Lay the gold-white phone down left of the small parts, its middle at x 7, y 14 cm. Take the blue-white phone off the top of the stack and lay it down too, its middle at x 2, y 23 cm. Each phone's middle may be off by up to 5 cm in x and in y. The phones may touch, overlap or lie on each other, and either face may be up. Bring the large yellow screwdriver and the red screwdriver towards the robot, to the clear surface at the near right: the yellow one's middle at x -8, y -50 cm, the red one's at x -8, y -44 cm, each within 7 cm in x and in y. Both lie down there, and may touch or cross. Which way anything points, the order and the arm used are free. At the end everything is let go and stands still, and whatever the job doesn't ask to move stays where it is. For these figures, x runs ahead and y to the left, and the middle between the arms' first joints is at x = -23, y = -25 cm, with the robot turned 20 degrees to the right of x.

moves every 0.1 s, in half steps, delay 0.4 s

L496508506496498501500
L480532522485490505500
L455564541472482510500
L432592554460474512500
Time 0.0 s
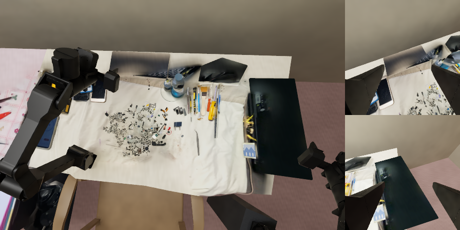C579 R625661252529564571592501462086 L443663326531566568591500458086

L413612554448468514500
L397626545441464513500
L385632530438462509500
L384632514439462507500
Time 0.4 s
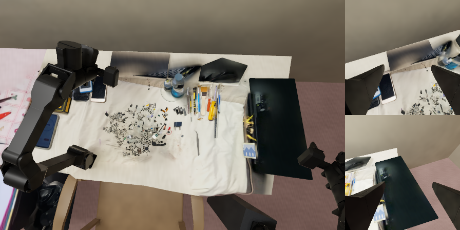C579 R625661252529564571592501462086 L437672331522576561594499466086

L392618500444464503500
L407602489451470500500
L431576484463478498500
L457546488477486500500
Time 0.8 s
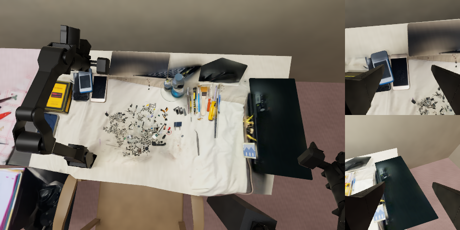C579 R625661252529564571592501462086 L413700339503597523600499495086

L483516495491494499500
hold
hold
hold
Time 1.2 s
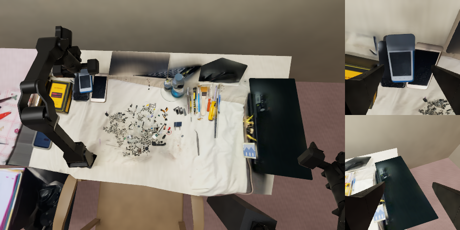C579 R625661252529564571592501462086 L399715336501600498599499511086

hold
L497512499501500502489
L496524499501498502489
L493530498
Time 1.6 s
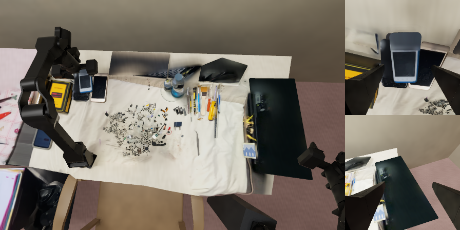C579 R625661252529564571592501462086 L398717336501600495599500512086

L496528499
L497526499
L500520500
L500514500
L500508500
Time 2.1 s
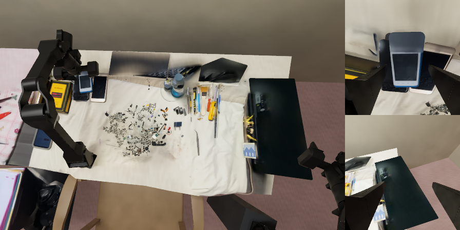C579 R625661252529564571592501462086 L397721336501600496599500513076

L500504500
hold
hold
L499502503500500500473
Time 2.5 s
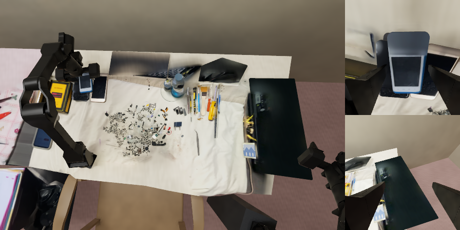C579 R625661252529564571592501462086 L397724335501600496599500513075

L500500500500500500473
L500500500500500500487
L500500500500500500491
L500500500500500500491
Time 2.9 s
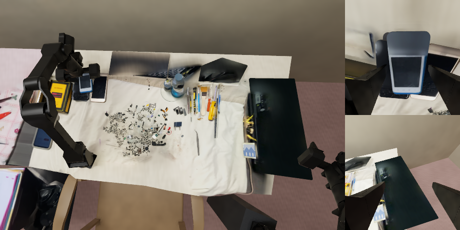C579 R625661252529564571592501462086 L397725335501600496599500513068

L500500500500500500491
L500488500
L500476500
L499450503
L501432502
L501452502
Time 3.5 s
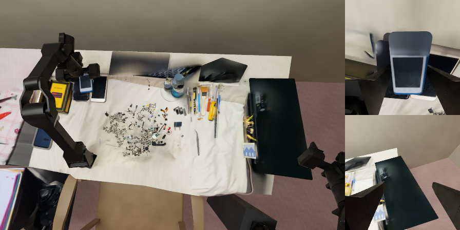C579 R625661252529564571592501462086 L397725336500600496599500513058

L500484500
hold
hold
hold
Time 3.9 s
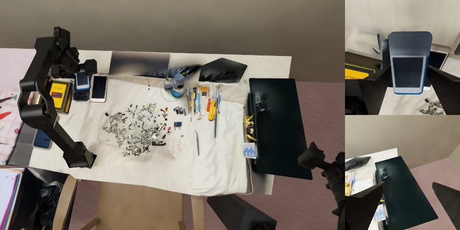C579 R625661252529564571592501462086 L397715336500600496599500513058

hold
L496498495
L480494480
L461488455500504500490
L445486430500506500490
L442486408500508500490
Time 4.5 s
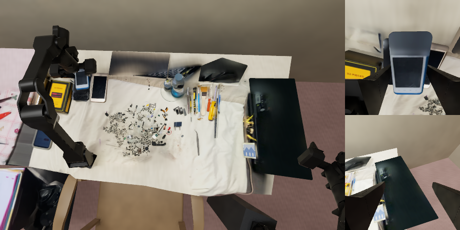C579 R625661252529564571592501462086 L397715336500600496599500513058

L442490389500508500490
L448496376500510500490
L458504371500510500490
L473512370500510500490
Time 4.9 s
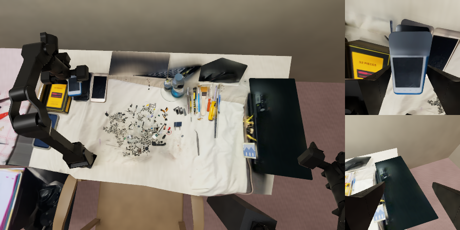C579 R625661252529564571592501462086 L389712325501600496599500511058

L484520372500510500490
L497526384500510500490
L507530400500508500490
L512528419500506500490
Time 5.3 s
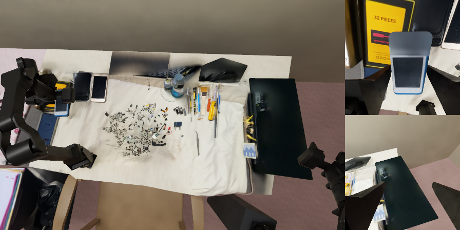C579 R625661252529564571592501462086 L379711301502600496600498505058

L511524441500504500490
L508516468
L502506489
hold
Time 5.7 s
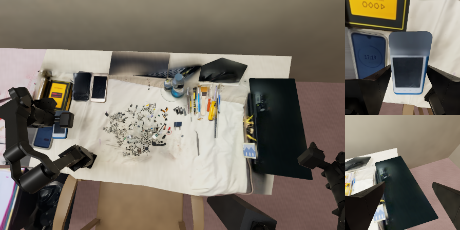C579 R625661252529564571592501462086 L379716278503600497600497499058

hold
hold
hold
L498520501
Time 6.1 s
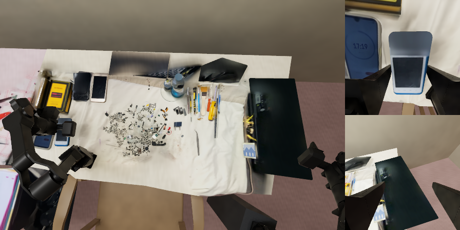C579 R625661252529564571592501462086 L380718272503600497600497497058

L500560500
L501570497
L501540497
L500510500
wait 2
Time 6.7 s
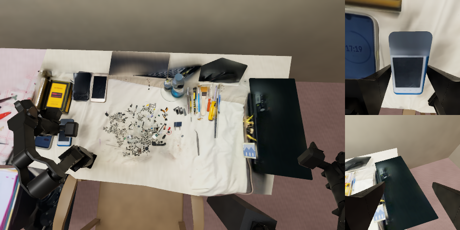C579 R625661252529564571592501462086 L380725273502600497600497497058

hold
L500500500500502500519
L500500500500502500519
L500500500500500500514
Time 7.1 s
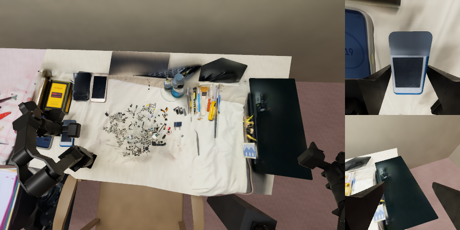C579 R625661252529564571592501462086 L380728272503600497600497497058

hold
hold
hold
hold
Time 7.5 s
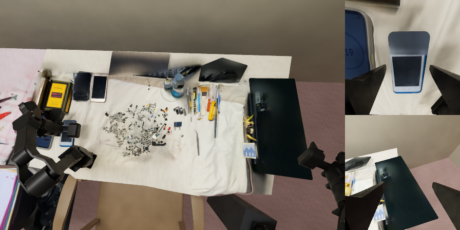C579 R625661252529564571592501462086 L380728272503600497600497496078

hold
L500484500
L500470500
L500440500
L500418500
L500444500
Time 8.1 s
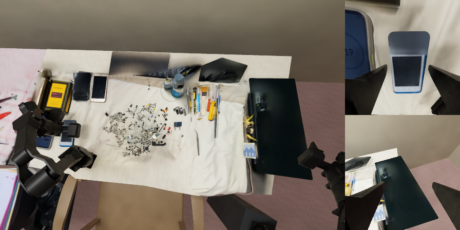C579 R625661252529564571592501462086 L380728272502600497600498496075

L502482499
hold
hold
L499498504
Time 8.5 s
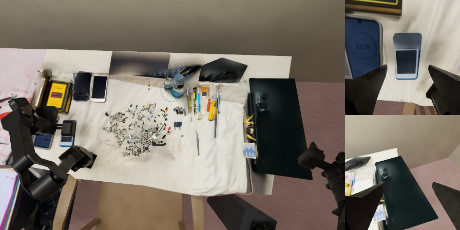C579 R625661252529564571592501462086 L380716273503600497600497496075

L496492518
L489482542
L487476564
L490474584
L496476603
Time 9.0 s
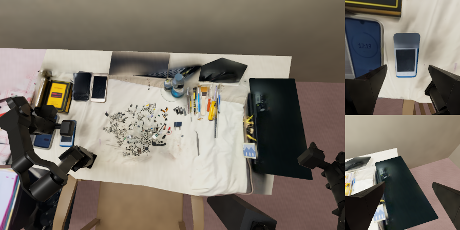C579 R625661252529564571592501462086 L380715273503600497600497496075

L507480621
L520488633
L535498640500502500500
L551506643
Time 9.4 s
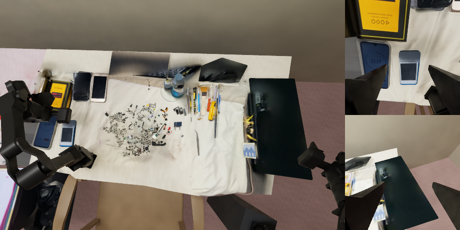C579 R625661252529564571592501462086 L378710288502600497600498496075

L569516639
L582526628
L590534615
L592538597
